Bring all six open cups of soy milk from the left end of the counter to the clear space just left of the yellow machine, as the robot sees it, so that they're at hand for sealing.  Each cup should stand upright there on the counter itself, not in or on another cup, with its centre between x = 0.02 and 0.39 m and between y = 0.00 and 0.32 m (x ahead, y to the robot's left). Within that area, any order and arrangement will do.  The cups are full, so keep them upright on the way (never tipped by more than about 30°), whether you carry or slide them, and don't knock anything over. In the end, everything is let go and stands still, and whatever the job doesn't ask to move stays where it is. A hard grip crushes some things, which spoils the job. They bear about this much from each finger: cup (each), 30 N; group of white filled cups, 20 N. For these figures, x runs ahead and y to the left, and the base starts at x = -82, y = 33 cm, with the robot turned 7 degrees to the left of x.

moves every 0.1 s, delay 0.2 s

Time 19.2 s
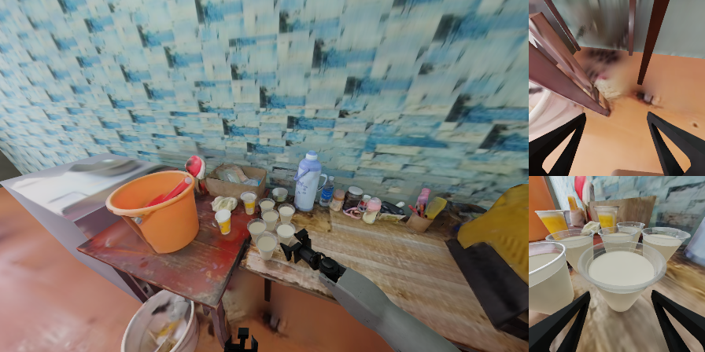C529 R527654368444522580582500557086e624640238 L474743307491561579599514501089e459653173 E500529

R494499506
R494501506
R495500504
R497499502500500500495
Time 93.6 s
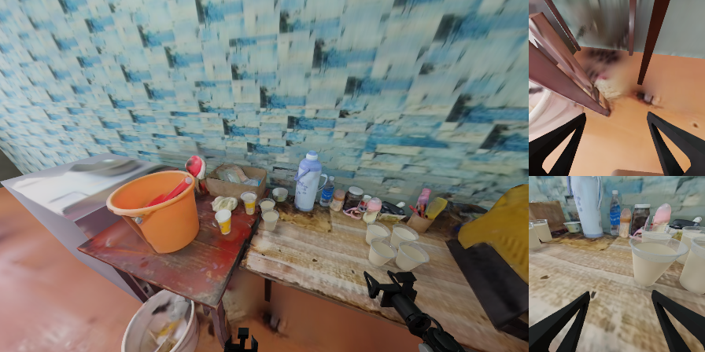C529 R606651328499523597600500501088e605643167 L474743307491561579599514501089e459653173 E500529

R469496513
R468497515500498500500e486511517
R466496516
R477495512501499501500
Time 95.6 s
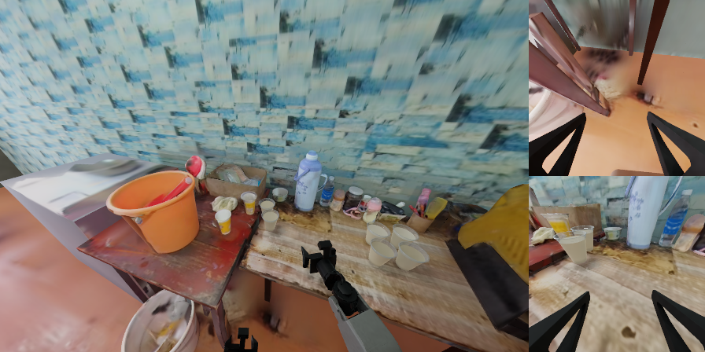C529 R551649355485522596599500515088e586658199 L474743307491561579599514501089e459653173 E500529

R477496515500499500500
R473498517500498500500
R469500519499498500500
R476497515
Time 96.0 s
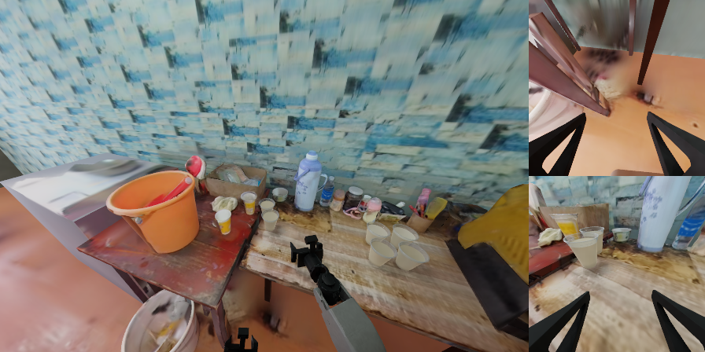C529 R539649361482522596598500518088e580659207 L474743307491561579599514501089e459653173 E500529

R477496516501499500500
R473498518
R470501518499499500500
R474496514
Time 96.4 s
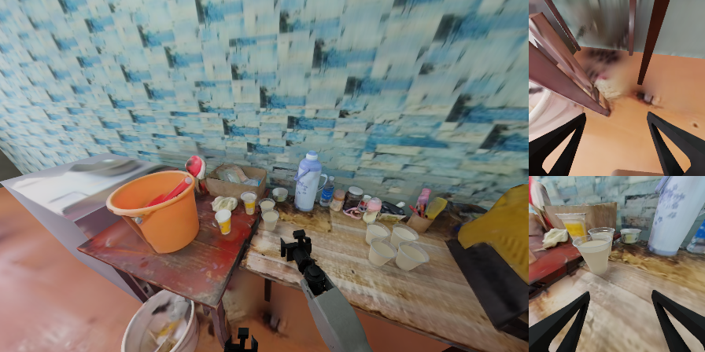C529 R529650367480522596598500520088e574660214 L474743307491561579599514501089e459653173 E500529

R481495513
R484497512
R485499511500500499500
R488499506
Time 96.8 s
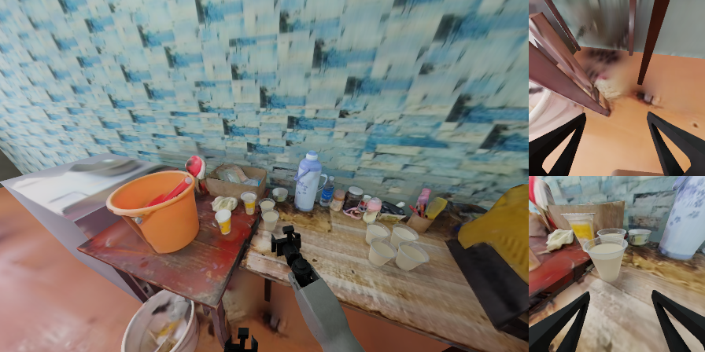C529 R520649373479522595598500521088e568659221 L474743307491561579599514501089e459653173 E500529

R492498504
R494499505
R493499505
R492499504
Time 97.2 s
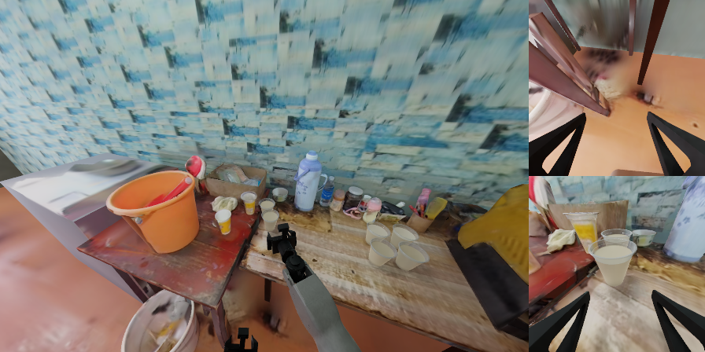C529 R515649375479522595598500522088e566659224 L474743307491561579599514501089e459653173 E500529

R492499504
R493499504
R494498504e504498508
R496498503e505498506
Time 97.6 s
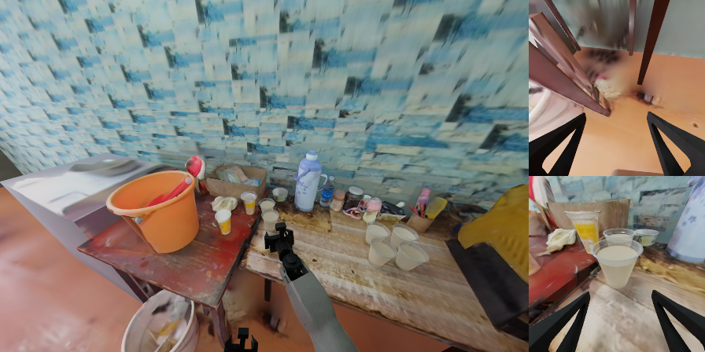C529 R513650377479523595598500522088e564659226 L474743307491561579599514501089e459653173 E500529

R498498502
R504500501
R504500501
R503500500
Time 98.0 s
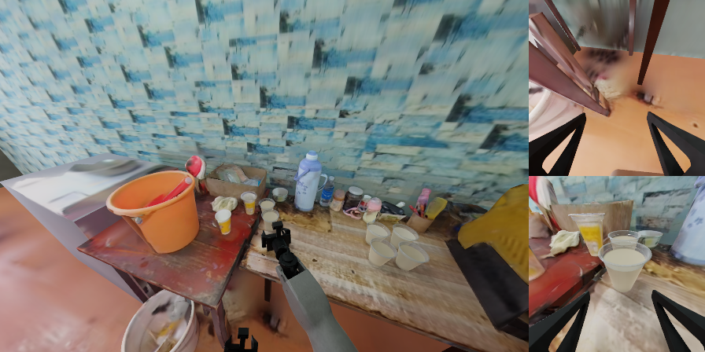C529 R509649378478523595598500522088e564658228 L474743307491561579599514501089e459653173 E500529

R502500500
hold
hold
hold
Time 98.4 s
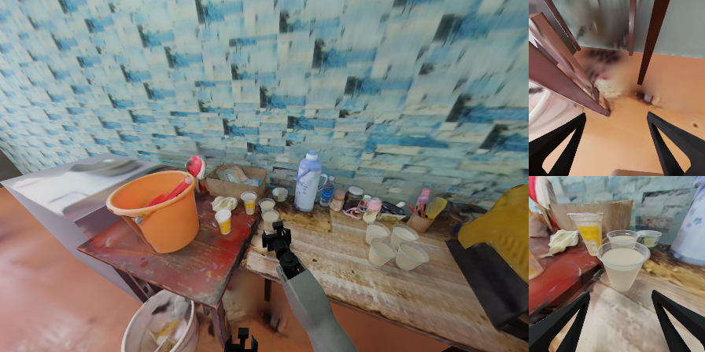C529 R510649378479523595598500522088e564658229 L474743307491561579599514501089e459653173 E500529

hold
R499503511
R498507522
R497508526
R495502523
R493502517
R493500510e503496512
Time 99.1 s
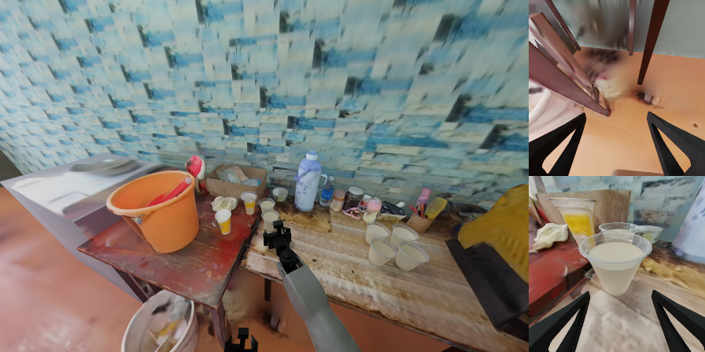C529 R512655385480524595598498521088e564657234 L474743307491561579599514501089e459653173 E500529

R494498508500499501495e505496512
R495498509501499500495
R498499509500499500494
R497499508500499501495
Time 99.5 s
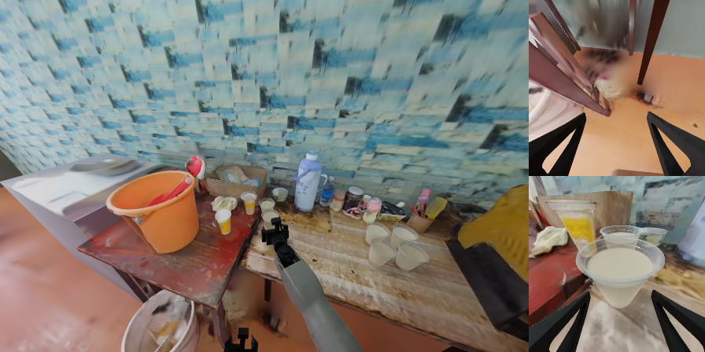C529 R509655389479523595598500521086e563656238 L474743307491561579599514501089e459653173 E500529

R496498507
R495498508
R496498508
R495496505500500501495e503496508
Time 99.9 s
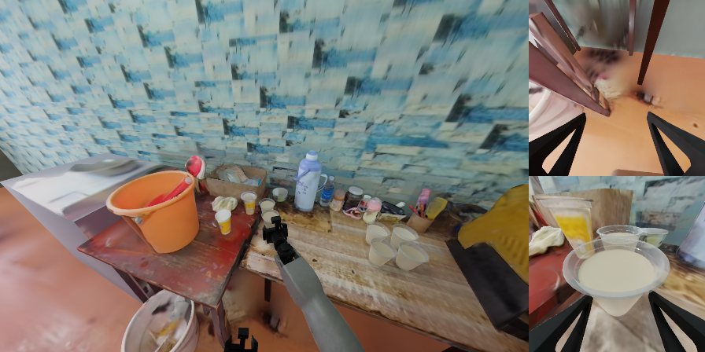C529 R510656393479523595598499521080e564655241 L474743307491561579599514501089e459653173 E500529

R495495501500499501495e503497505
R497495500501499500494
R500498500500500500494
R500498500500500500494
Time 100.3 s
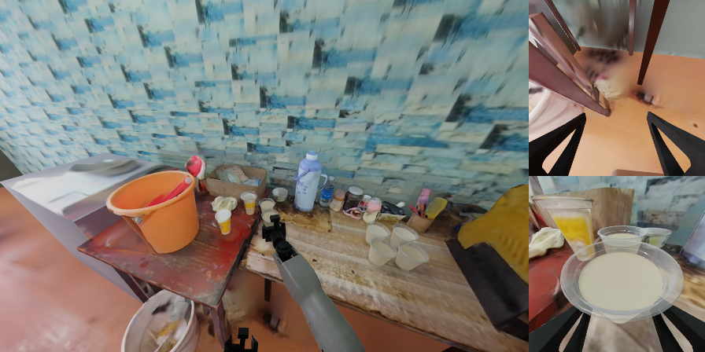C529 R508655394479523595598500522075e564655244 L474743307491561579599514501089e459653173 E500529

R499498500500500500494
hold
hold
hold
